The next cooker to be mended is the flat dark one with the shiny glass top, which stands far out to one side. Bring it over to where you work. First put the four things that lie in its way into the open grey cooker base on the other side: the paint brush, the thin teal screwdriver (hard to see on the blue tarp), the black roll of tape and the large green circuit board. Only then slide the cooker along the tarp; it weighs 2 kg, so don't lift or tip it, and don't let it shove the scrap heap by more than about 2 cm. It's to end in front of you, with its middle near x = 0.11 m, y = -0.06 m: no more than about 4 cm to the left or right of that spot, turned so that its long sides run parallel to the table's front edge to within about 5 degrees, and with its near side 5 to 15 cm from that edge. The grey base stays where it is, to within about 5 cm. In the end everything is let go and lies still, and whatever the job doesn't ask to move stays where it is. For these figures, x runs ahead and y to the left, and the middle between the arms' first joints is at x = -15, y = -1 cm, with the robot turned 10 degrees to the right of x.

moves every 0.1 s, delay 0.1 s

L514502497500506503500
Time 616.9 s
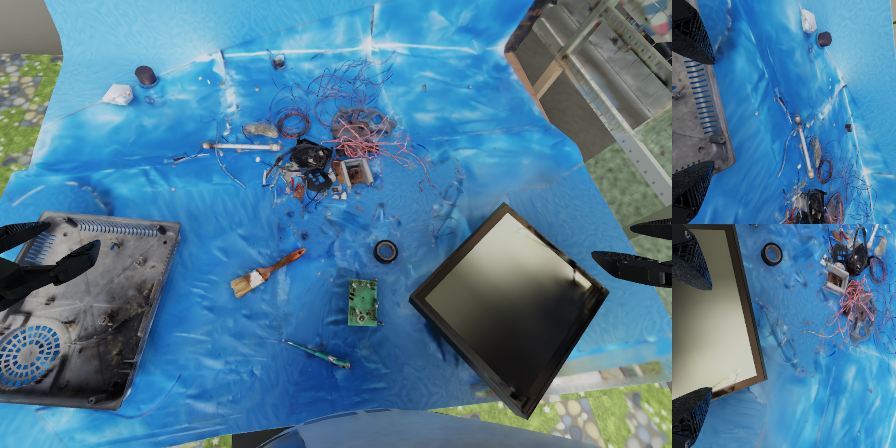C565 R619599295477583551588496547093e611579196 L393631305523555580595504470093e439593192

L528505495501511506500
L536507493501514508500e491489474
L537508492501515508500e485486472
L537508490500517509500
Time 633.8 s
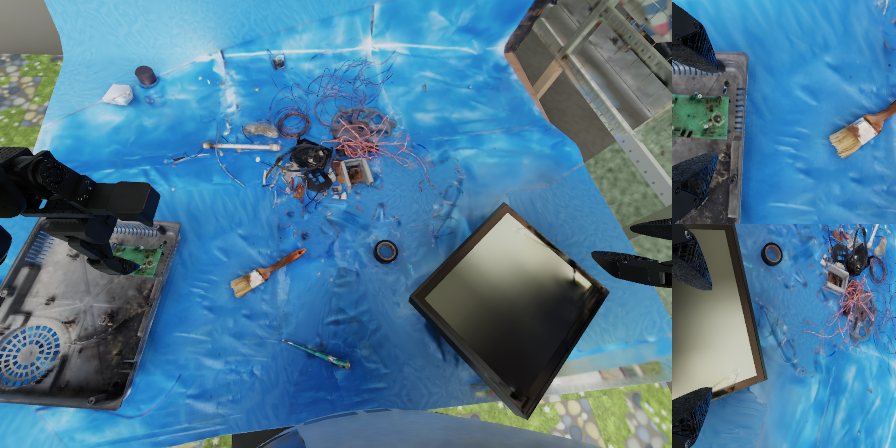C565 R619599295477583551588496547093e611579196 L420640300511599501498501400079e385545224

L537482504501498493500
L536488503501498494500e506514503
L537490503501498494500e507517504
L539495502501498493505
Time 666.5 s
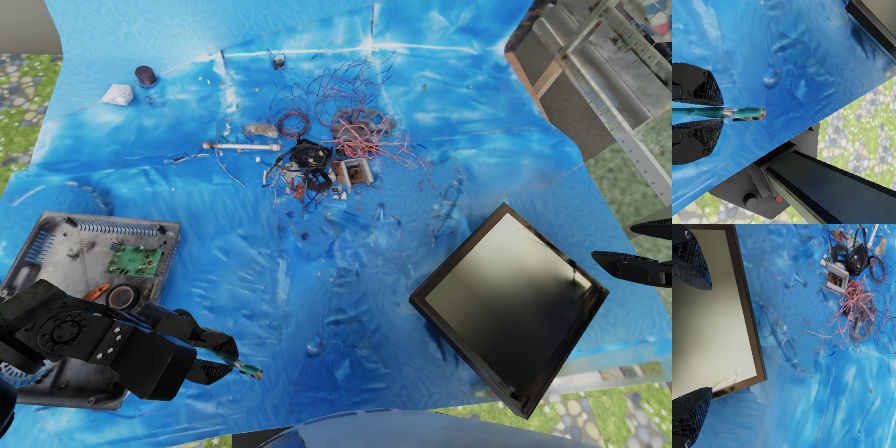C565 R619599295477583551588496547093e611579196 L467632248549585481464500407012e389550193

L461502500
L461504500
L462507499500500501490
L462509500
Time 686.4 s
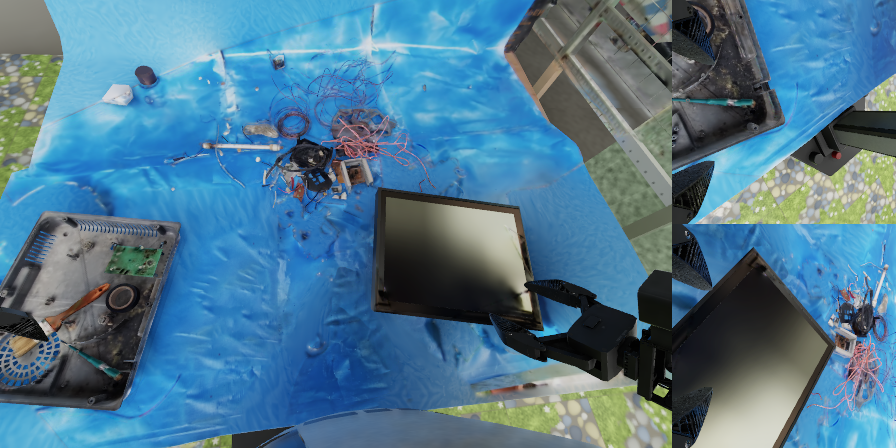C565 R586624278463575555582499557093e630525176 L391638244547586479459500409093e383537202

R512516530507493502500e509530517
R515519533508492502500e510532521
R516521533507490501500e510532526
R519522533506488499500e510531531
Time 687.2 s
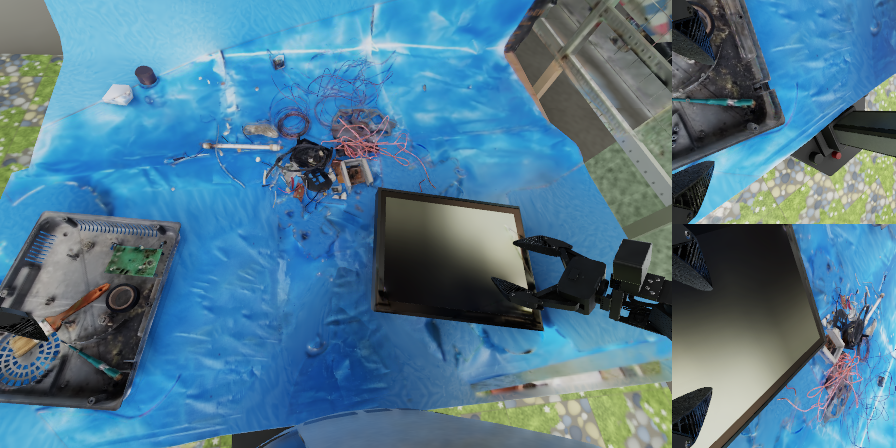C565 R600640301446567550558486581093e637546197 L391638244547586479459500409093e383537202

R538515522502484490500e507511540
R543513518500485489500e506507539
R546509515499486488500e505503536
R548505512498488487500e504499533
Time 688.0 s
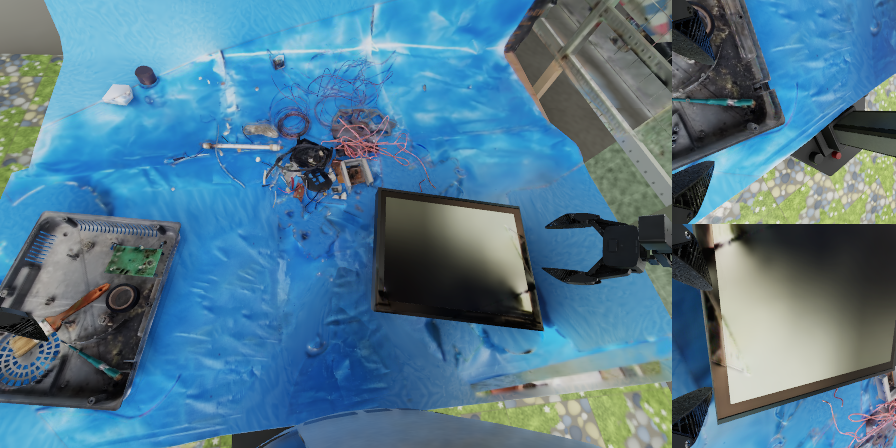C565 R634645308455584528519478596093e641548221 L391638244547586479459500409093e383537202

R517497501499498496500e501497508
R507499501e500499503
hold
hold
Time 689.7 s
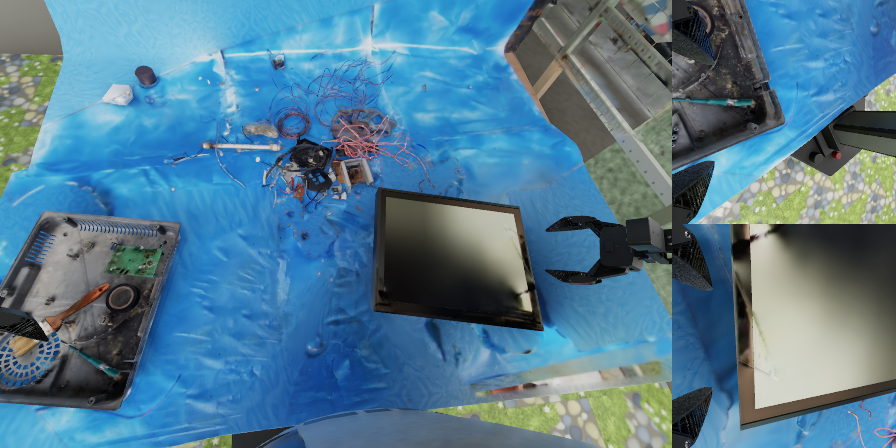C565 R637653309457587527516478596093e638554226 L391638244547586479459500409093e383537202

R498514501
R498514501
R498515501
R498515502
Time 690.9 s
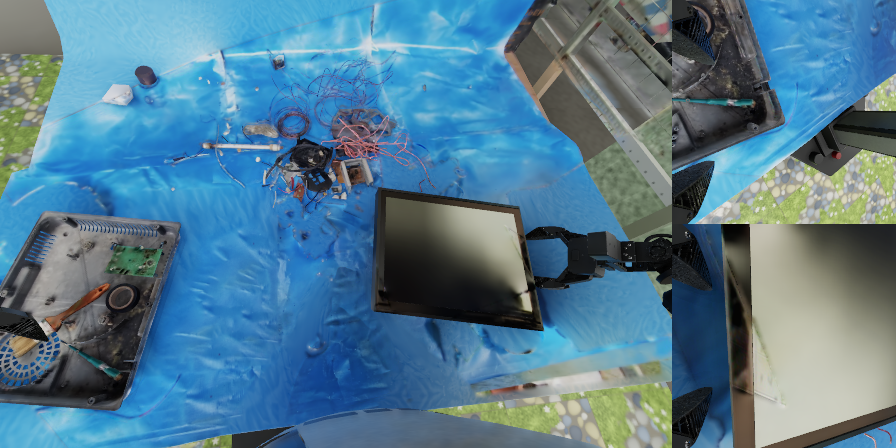C565 R633668309454585526516479596093e628567237 L391638244547586479459500409093e383537202

R489500501500500503500
R489500502
R489501500500500502500
R490500499500499502500
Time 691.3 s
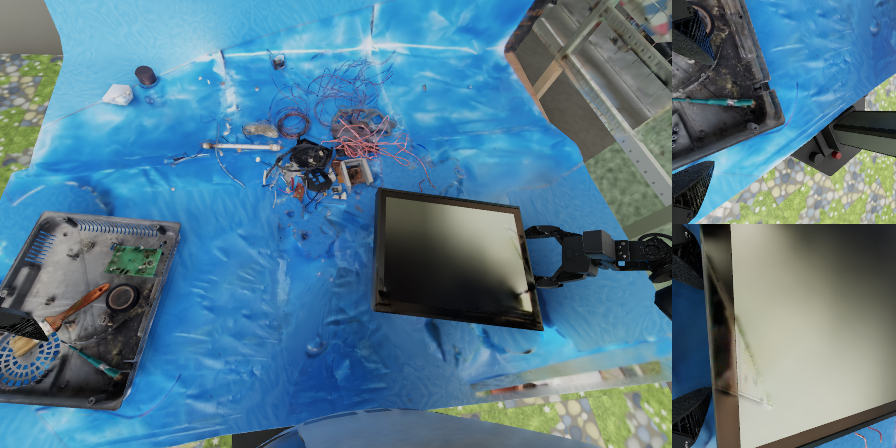C565 R629668310452584526517479596093e628568237 L391638244547586479459500409093e383537202

R489500500500498503500
R485500500501498503500
R483500502501498503500
R478499501501497504500
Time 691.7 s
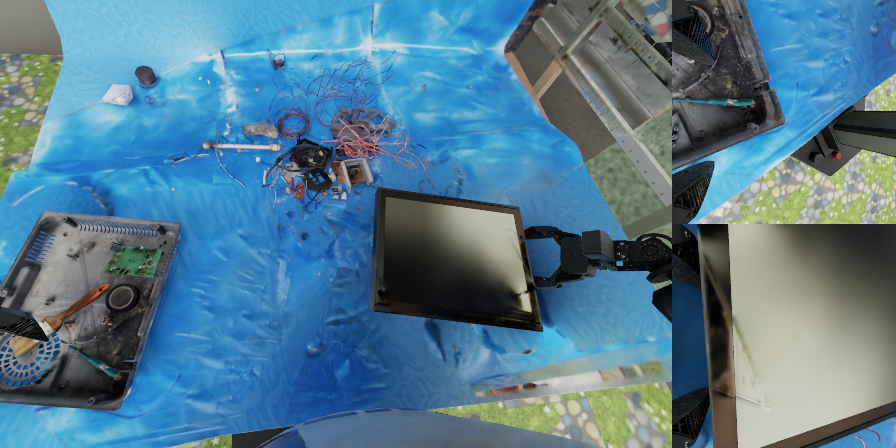C565 R628669310451583526517480597093e627568237 L391638244547586479459500409093e383537202

R475499501501497505500
R477499501501497504500
R479499500501497504500
R478499500501496504500
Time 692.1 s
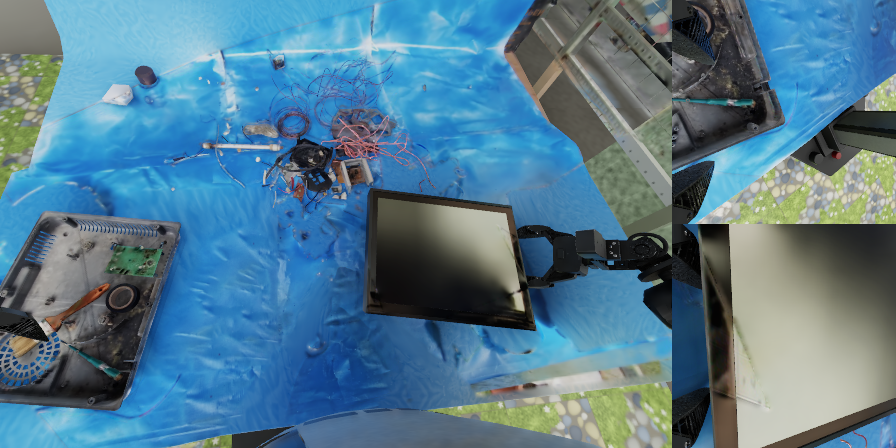C565 R623668310448582525516481597093e627569236 L391638244547586479459500409093e383537202

R475499499501496505500
R479499500501497504500
R479499500501497504500
R478498499501497505500
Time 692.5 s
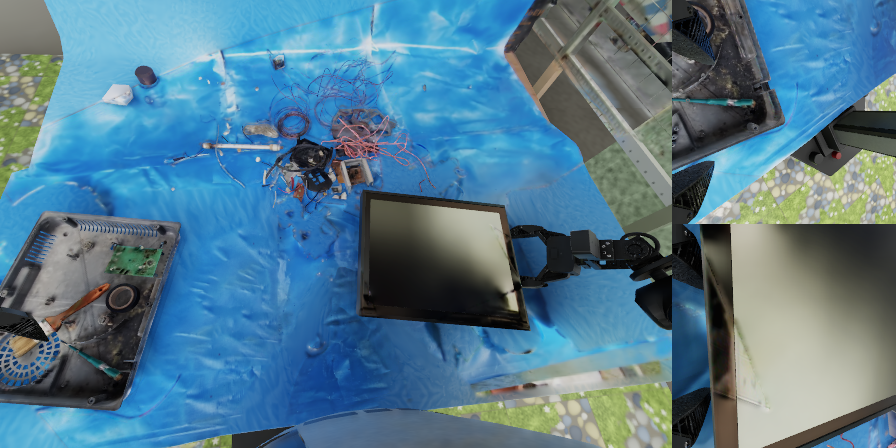C565 R619669310445580524514481597093e626570236 L391638244547586479459500409093e383537202

R474498499501496506500
R479499499501497505500
R481499500501498504500
R480498500500498504500
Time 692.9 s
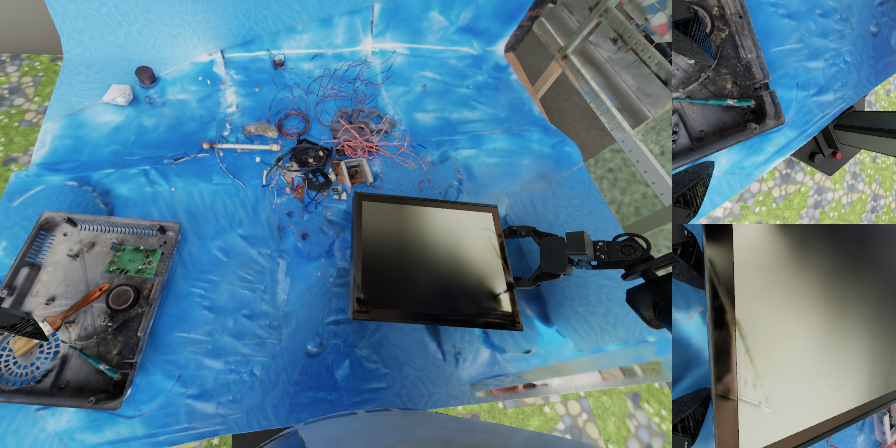C565 R614669309441577523513481597093e624572237 L391638244547586479459500409093e383537202

R475498499501497505500
R479499499501497504500
R480499498501497505500
R479498498501497505500
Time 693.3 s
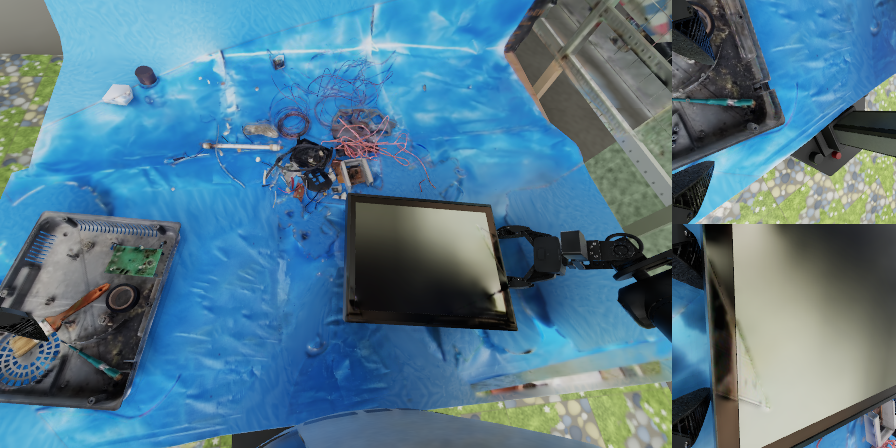C565 R609668309438575522513482598093e623573236 L391638244547586479459500409093e383537202

R475498498501497505500
R480498499500498504500
R480499498500498505500
R479499498501498505500
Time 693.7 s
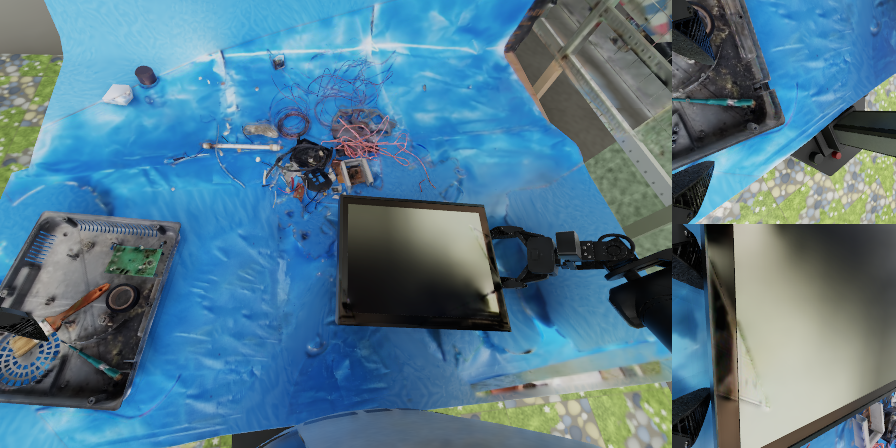C565 R604668309434573521513483598093e622574237 L391638244547586479459500409093e383537202

R478499498501497505500
R479498497501497504500
R480498498501498503500
R478498497501497503500
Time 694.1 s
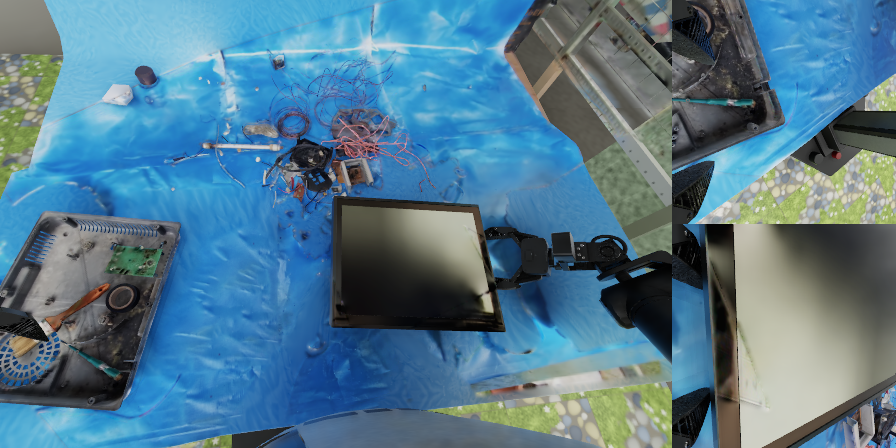C565 R600668308432570520512483598093e621575236 L391638244547586479459500409093e383537202

R478498496500497502500
R477498496500497502500
R476497495501497502500
R478498495
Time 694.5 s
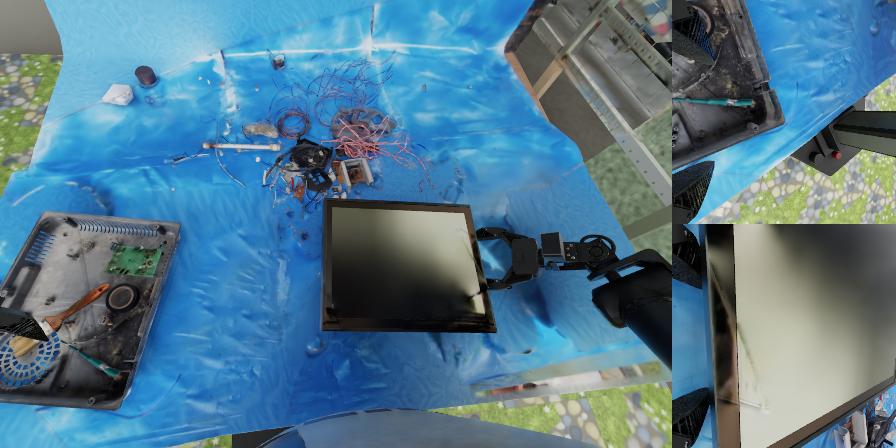C565 R594669307431570519510484598093e621575233 L391638244547586479459500409093e383537202

R478497495501497501500
R478497495501497501500
R478496495501497501500
R478496495500497502500
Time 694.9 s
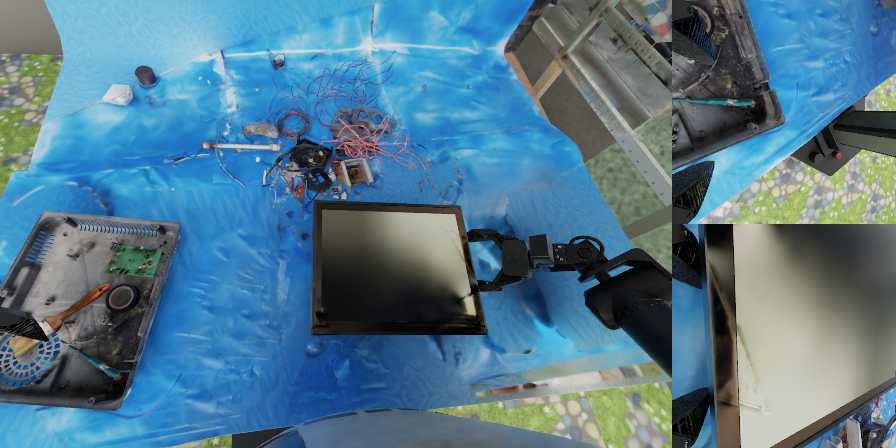C565 R588669306431570518509484598093e622575229 L391638244547586479459500409093e383537202

R479496495500497502500
R478496495500497502500
R476496494500496502500
R477496494500496502500
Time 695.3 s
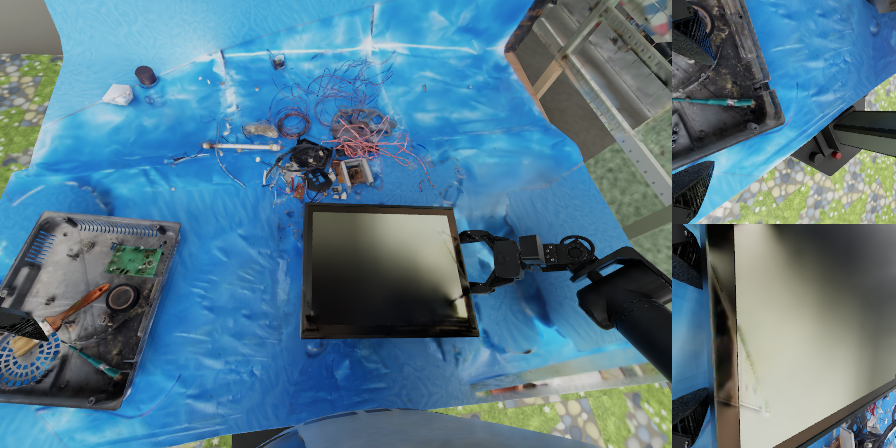C565 R582669304431570515507485599093e623575227 L391638244547586479459500409093e383537202

R476496494500497502500
R476496494499497502500
R476495493499496502500
R476496493500496502500
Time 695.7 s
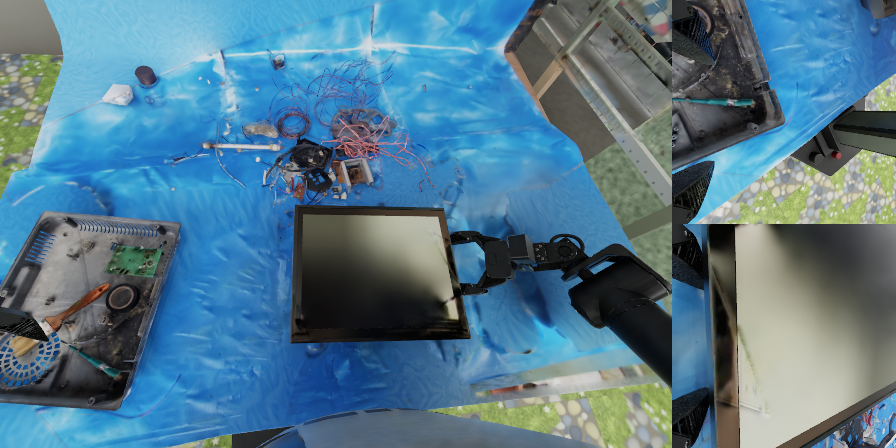C565 R577669303431571512505487599093e623575226 L391638244547586479459500409093e383537202

R475496493500497502500
R475496493499497502500
R474495492499497503500
R474495491500497503500
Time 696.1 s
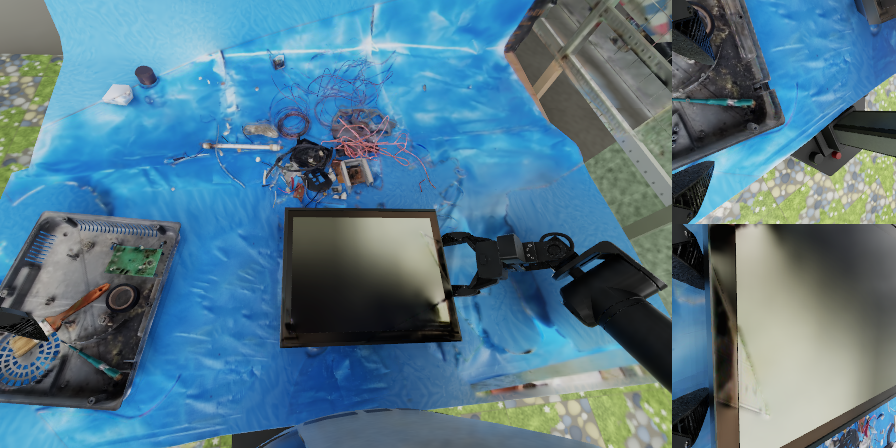C565 R572668301431572510502489599093e623575225 L391638244547586479459500409093e383537202

R475496491500497502500
R475496492499497502500
R475495492499497503500
R474495490499496503500
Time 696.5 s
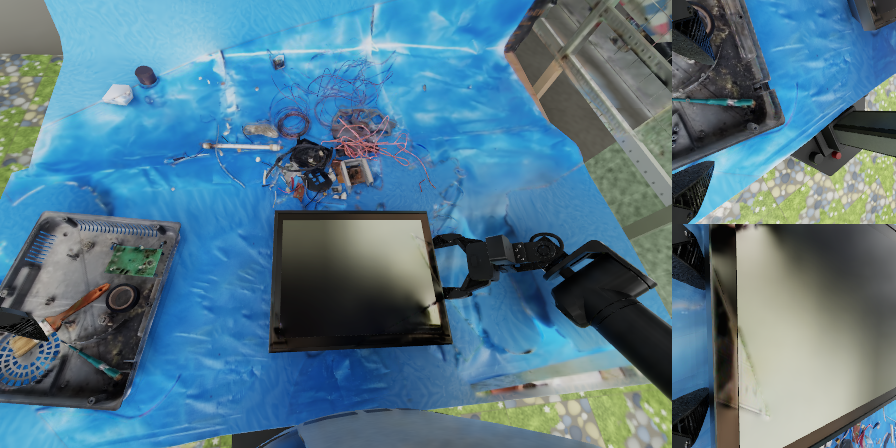C565 R566668299431572508501490600093e622576224 L391638244547586479459500409093e383537202

R474495490499497503500
R474495491499497502500
R474495490500497502500
R474495490500497503500
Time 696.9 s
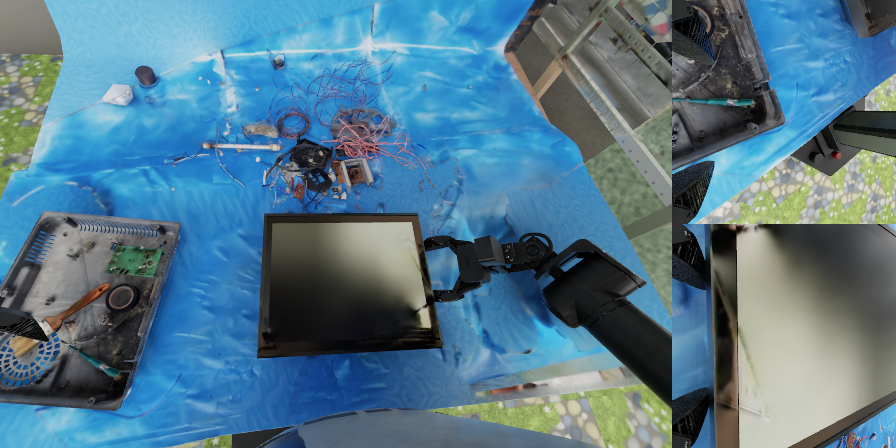C565 R561668297431572505499492600093e621577223 L391638244547586479459500409093e383537202

R474495490499497503500
R475495491499497503500
R474494490499497503500
R473494489499497503500
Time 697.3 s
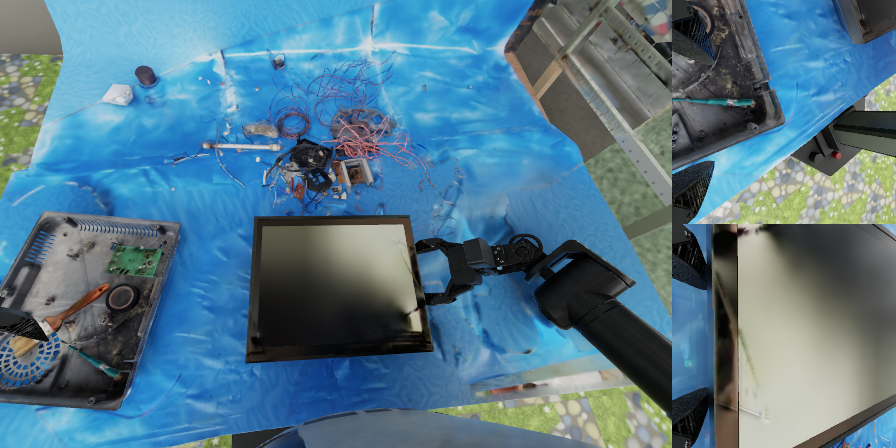C565 R555668295431572502497494600093e620578222 L391638244547586479459500409093e383537202

R475494489499497503500
R476495490499497503500
R480495493500498503500
R488495495500498503500
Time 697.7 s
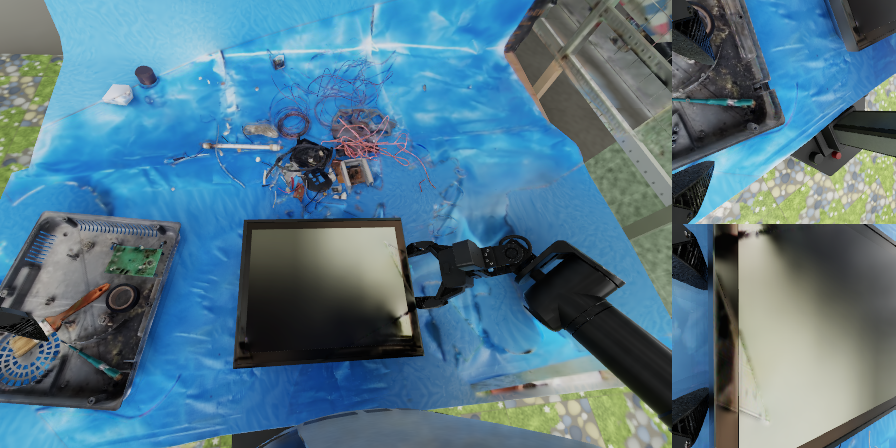C565 R550668293431572501496495600093e620578222 L391638244547586479459500409093e383537202

R495496496500498503500
R500496497
R503497498
R504498500
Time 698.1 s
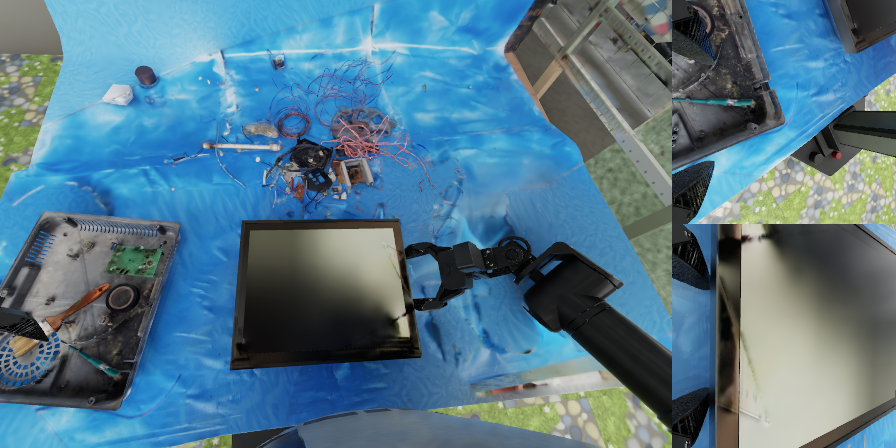C565 R550667291429571499494495600093e620578222 L391638244547586479459500409093e383537202

R512489501
R521481503
R517486503
R506496500
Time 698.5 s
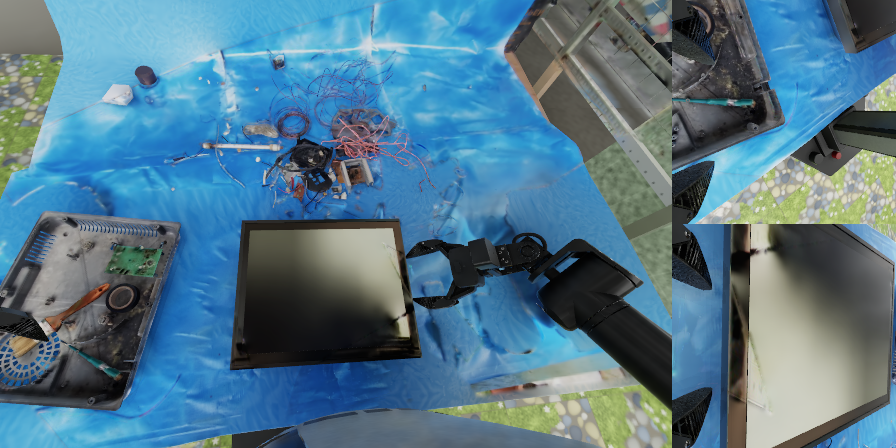C565 R556662292429570499494494600093e623575221 L391638244547586479459500409093e383537202

R499500498
hold
hold
R513487500
R526474501
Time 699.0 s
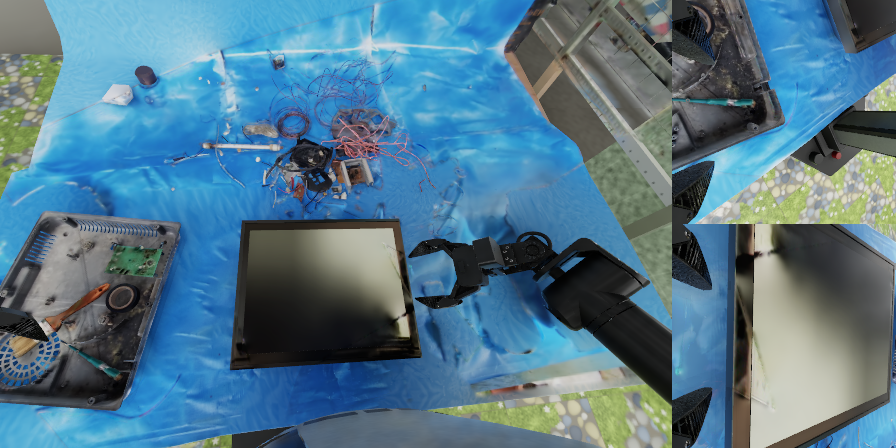C565 R556662292429570499494495600093e624574221 L391638244547586479459500409093e383537202

R533461505
R528454503
R523454502
R520458501
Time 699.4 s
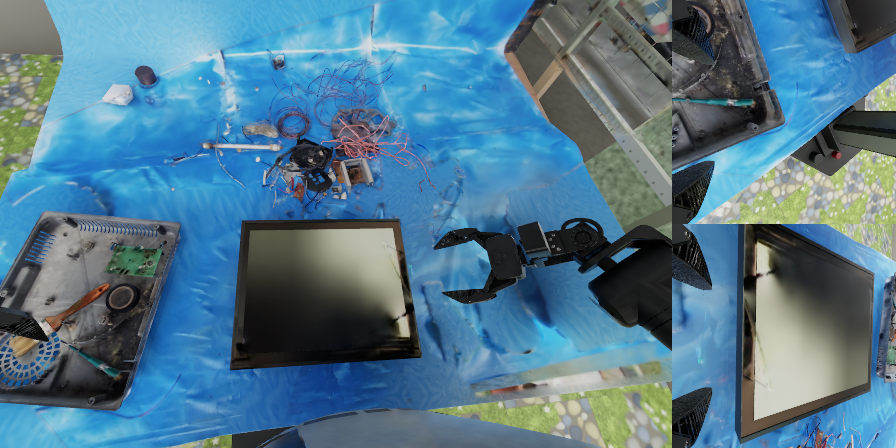C565 R566646293428570499494495600093e632564219 L391638244547586479459500409093e383537202

R512476500
R505493500
R501501498
hold
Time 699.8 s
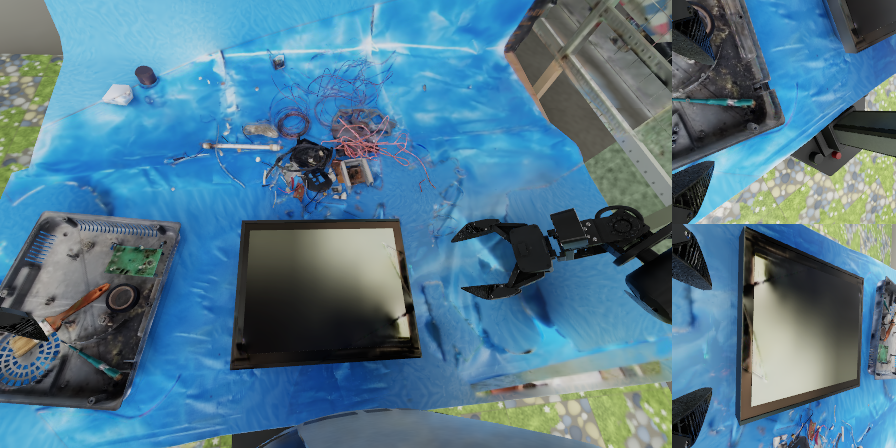C565 R570637293429570499494495600093e637557218 L391638244547586479459500409093e383537202

hold
hold
hold
hold
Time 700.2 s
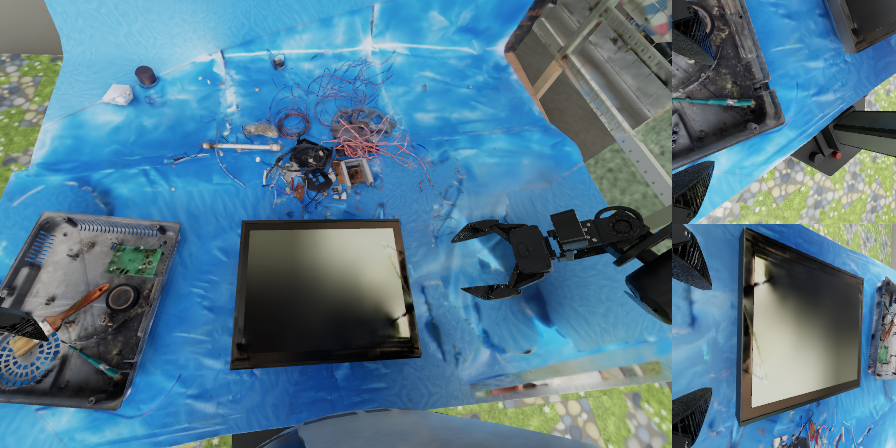C565 R570637293429570499494495600093e637556218 L391638244547586479459500409093e383537202

hold
hold
hold
hold
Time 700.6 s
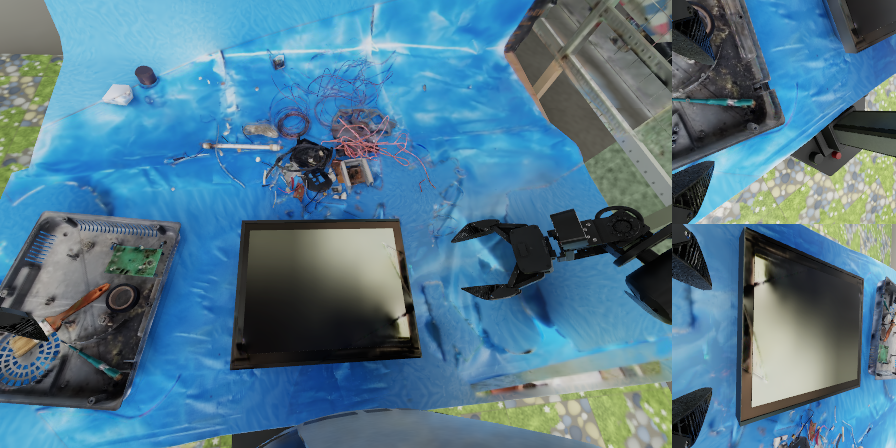C565 R570637293429570499494495600093e637556218 L391638244547586479459500409093e383537202

hold
hold
hold
hold
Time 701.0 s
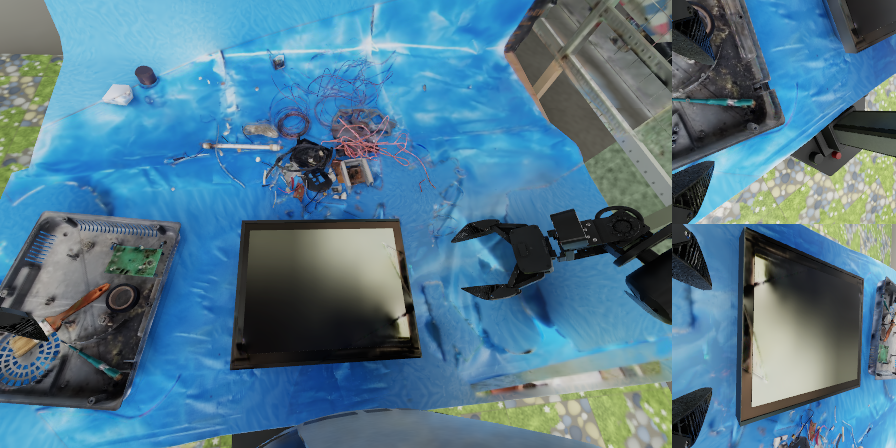C565 R570637293429570499494495600093e637556218 L391638244547586479459500409093e383537202

done
